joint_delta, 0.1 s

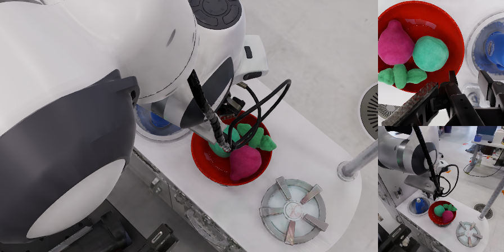R joints -5 65 5 -99 -19 165 3, 589 26 145, 0 0 -100, -21 98 0, 33. Camera 322 -206 1036, 23 24 -94, 72 -69 0

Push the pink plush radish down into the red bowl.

R451504512531499469449492
